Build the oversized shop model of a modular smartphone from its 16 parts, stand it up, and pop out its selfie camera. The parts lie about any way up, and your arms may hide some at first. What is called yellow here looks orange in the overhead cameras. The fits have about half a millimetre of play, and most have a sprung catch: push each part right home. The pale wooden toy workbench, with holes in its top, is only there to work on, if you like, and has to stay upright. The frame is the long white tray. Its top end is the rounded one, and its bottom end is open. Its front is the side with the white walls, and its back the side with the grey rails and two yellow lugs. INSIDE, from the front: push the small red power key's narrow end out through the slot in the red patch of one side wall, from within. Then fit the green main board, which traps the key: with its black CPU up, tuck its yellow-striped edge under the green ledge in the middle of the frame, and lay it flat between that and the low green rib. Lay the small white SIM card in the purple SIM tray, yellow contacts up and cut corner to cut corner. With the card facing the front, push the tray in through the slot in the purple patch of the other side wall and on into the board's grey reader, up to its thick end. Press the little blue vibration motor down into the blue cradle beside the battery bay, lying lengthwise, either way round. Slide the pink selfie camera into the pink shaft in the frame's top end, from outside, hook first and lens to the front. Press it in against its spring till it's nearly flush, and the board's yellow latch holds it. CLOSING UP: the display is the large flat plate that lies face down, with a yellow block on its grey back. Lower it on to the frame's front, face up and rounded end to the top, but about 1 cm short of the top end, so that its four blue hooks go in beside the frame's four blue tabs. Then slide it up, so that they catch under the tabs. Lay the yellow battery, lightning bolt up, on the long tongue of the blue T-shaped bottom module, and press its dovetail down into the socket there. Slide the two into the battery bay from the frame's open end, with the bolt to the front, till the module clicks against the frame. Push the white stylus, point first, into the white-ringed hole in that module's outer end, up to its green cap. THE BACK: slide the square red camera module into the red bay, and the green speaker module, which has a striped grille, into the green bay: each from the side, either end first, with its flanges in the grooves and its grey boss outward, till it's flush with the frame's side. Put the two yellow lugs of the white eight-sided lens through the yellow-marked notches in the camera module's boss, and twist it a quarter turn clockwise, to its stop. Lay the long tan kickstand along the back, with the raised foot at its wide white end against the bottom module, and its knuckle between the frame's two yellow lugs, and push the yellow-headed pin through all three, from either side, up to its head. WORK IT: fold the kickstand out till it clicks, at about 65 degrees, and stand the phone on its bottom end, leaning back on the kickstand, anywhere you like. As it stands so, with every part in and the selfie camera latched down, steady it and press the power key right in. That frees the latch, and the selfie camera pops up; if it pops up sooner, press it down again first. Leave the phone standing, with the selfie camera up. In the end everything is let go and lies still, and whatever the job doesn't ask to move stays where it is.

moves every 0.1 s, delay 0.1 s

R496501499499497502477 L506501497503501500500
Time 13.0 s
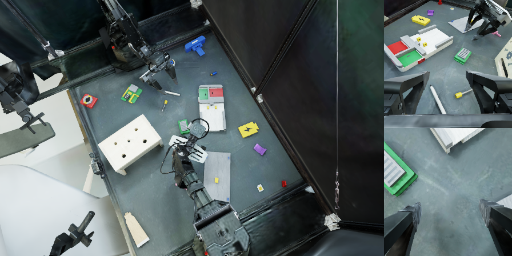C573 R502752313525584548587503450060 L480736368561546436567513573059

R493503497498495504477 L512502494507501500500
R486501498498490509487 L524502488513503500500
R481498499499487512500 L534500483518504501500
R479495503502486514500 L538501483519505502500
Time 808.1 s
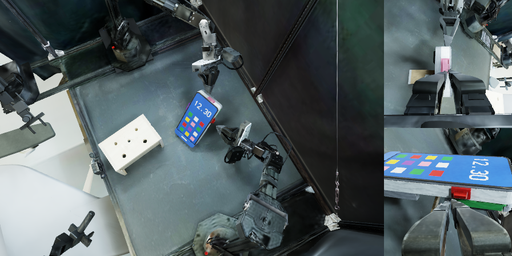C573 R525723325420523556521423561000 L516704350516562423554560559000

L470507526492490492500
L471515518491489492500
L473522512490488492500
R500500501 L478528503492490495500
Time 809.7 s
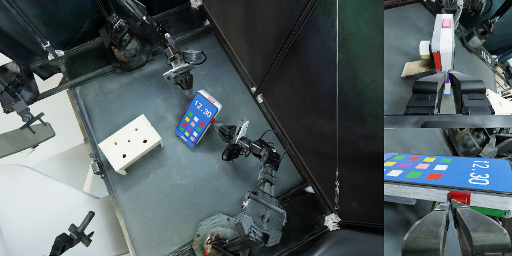C573 R523723327420523556520423561000 L500719352545540420553560560000

R500499504 L498509497
R501499503 L499508497
R500500503 L499506498
R501500503 L499506499
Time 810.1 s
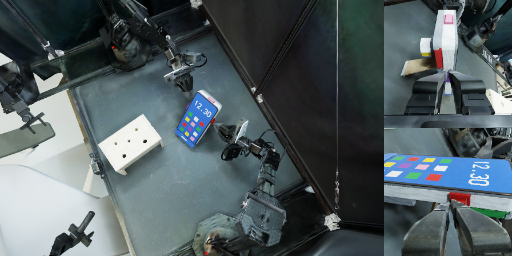C573 R522723327420523556520423561000 L500721351545541421552560561000

R501500503 L498505500
R501500503 L499504499
R501499503 L499503499
R501499502 L499504500
L498504500
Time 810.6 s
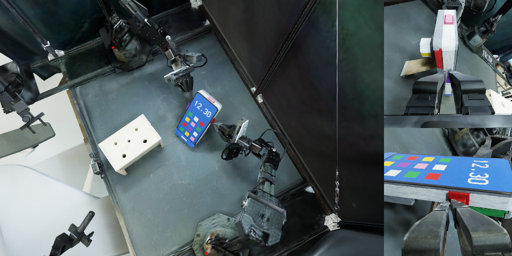C573 R522723328420523556520423561000 L500721351545541421552560560000

L498505500
L498505500
L498505500
L498504500
L498505500
L498505500
R499501501 L498506499
R498501501 L498506499
R499500501 L499507498
R498500502 L499507496
R497500503 L499506496
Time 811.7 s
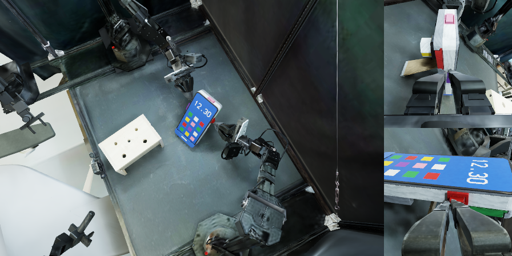C573 R522723328420523556521423561000 L501721351545541421552560561000

R496499503 L499506497
R496499503 L499506498
R494499503 L499504498
R493499503 L499505498
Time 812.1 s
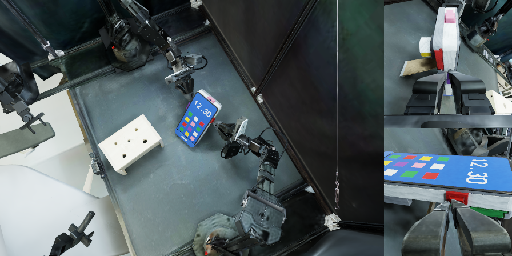C573 R522723329421523556521423561000 L501722350545541421552560561000

R492499503 L500505498
R491499503 L499505498
R488498504 L500504498
R486499504 L500504498
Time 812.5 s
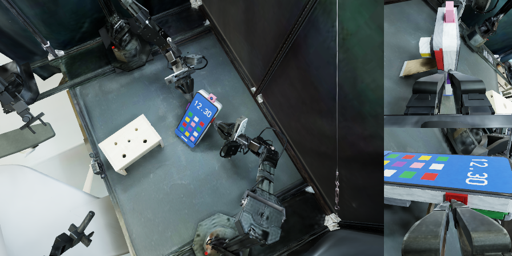C573 R522724330421524557521423561000 L501722350545541421552560561000

R484498503 L500504498
R482498502 L500502497
R481498503501497500500 L501503498
R481498502501497500500 L500503497
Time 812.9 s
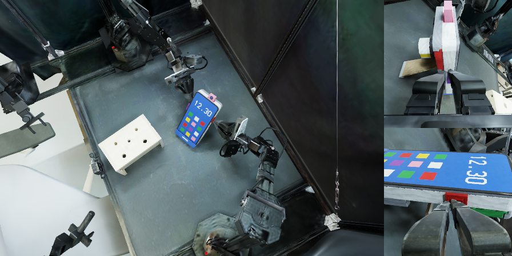C573 R522724330422524558522423560000 L501722350545541421552560561000

R481498501500496500500 L500503497
R481497502501496500500 L500503498
R481497501501496500500 L500503498
R480497501501496500500 L500503497
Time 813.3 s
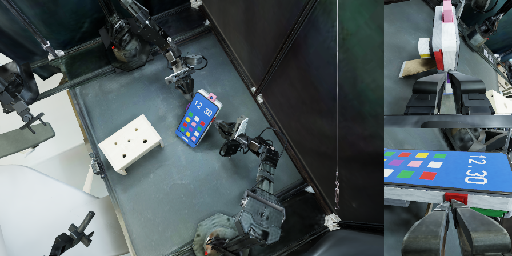C573 R523724331423524559522424561000 L501722350545541421552560561000

R480497501501496500500 L500503497
R480497501501496500500 L500504498
R479497501501496500500 L500502497
R480498501501496500500 L500502498
R480498501501496500500 L500502497
R480497501501496500500 L500503497
R480497501501496501500 L500504498
R480498501501496500500 L500503497
R482498500501496500500 L500503498
R483498500501496500500 L500502499
R487498499501496500500 L497502501
R492498498501496500500 L495501503
R497499497501496500500 L492501507
R501500496501496500500 L489501509
R509500492 L485499515
R516500488 L483498521
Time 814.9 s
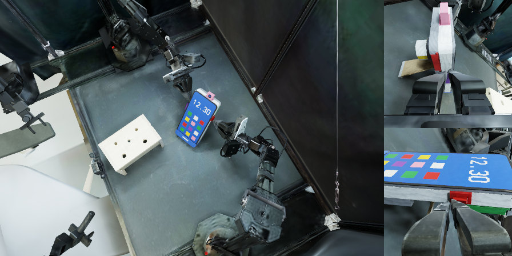C573 R522724330420523556520423561000 L499720351544541420553560560000

R520499481 L480494526
R519500477 L477492530
R503501468500499500500 L476492529
R490501463501497500500 L477495528
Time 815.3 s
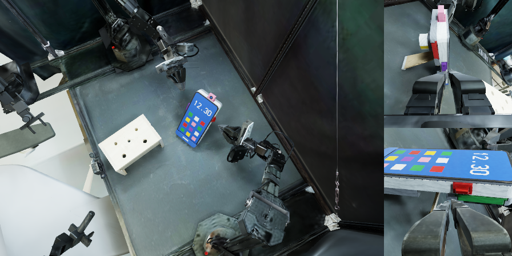C573 R527724325420523555520424561000 L492715359545540420553561559000

R488501471 L484500520
R485502471500498501500 L489505514
R482503468500498501500 L491507510
R481502468 L492507509
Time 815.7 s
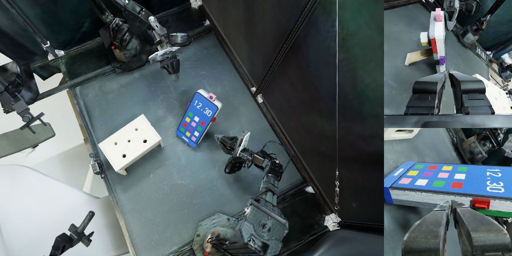C573 R522724315418522553519423561000 L487711364545539420554560559000

R484503471500498501500 L495509507
R486503474 L497511505
R488502478 L498511504
R490502481500498501500 L499510503
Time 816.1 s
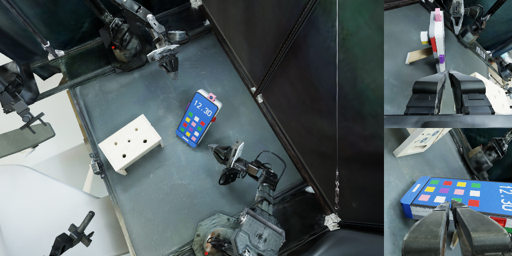C573 R517725306417521551518423562000 L486710366545539420554560559000

R491502484 L498511503
R493503486 L498511503
R494503487 L498511503
R494502488 L498510503
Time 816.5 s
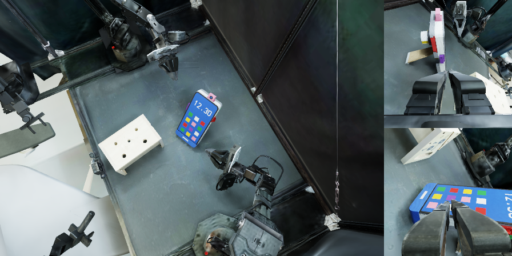C573 R514725302416521550518423562000 L486710366544539420554560559000

R494502488 L498510503
R494503488500499501500 L498511503
R496503491 L499511503
R496502492 L499511503
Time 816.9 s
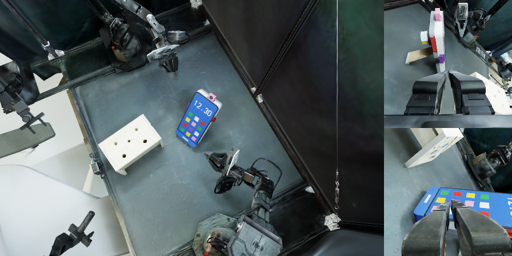C573 R513725300416521550517423561000 L486710366545539420554560559000

R498502494 L499511503
R498502495 L498510503
R499502495 L498510503
R499502495 L499511503
R499502495 L499511503
R499502495 L499511503
R499502495 L498511502
R499502495 L498510503
R498502495 L498510503
R498502495 L498511503
R499502495 L499511503
R499502495 L499510503
R499502495 L499511503
R499502495499500500540 L499510503501499502540
R499502495499500500540 L499510503501499502540
R499503495499500501540 L498512502501500503540
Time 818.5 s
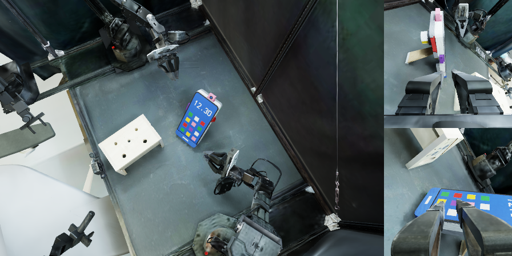C573 R512725300416520550517423561021 L486710366545539420554560559021

R499503495499500501529 L498511503502500503528
R499503495499500501516 L498510503502500502515
R498503495499499501506 L499510503502500502506
R499503496 L498511502
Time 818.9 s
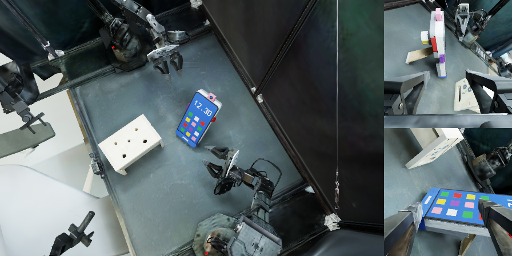C573 R512725300416520550517423561058 L486710366545539420554560559058

R499503495 L498511502
R499503495 L499511503
R499503495 L499511502
R499503496 L499510502
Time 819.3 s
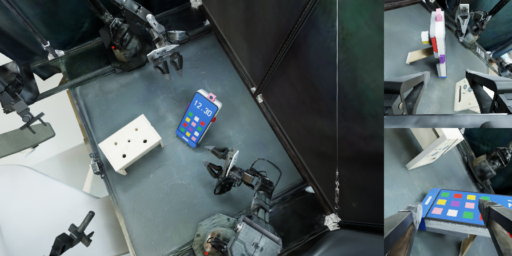C573 R512725299415520549517423561059 L486710366545539420554560559058

R499503496 L498510502
R499503495 L498510502
R499503496 L498510502
R498503495 L499510503
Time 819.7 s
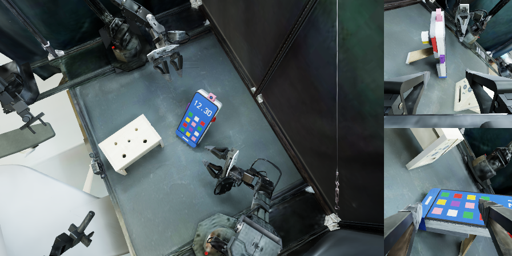C573 R512725299415520549517423561059 L486710366545539420554560559058

R499503495 L499511503
R499503496 L499510503
R499503495 L498510502
R499503495 L498510502
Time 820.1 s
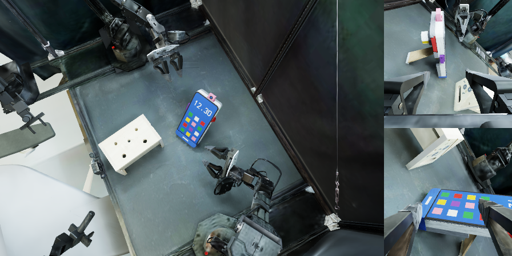C573 R512725299415520549517423561059 L486710366545539420554560559058

R499503496 L499510503
R499503496 L499511503
R499503495 L499510503
R499503496 L498510502
R499503496 L499510502
R499503496 L498511502
R499503496 L498510503
R499503496 L498510503
R499503496 L499510503
R499503496 L498511502
R500503496 L498511502
R499503496 L498510502
R499503496 L499511503
R499503496 L499511502
R499503496 L498510502
R499503496 L499510503
R499503496 L499510502
done
